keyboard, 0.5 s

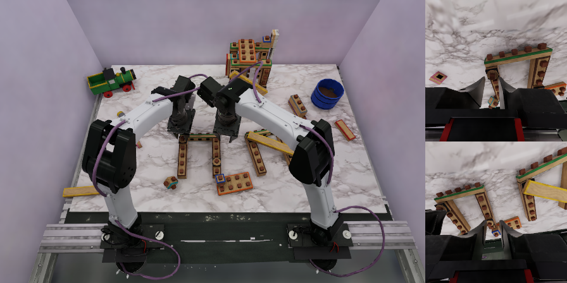R 48 728 420, 5 97 25, 98 0 -21, 32. L -112 778 454, 6 97 25, 98 -1 -20, 32. Camera 848, 0 88 48, 100 0 0

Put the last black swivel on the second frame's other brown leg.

L> w1 x32
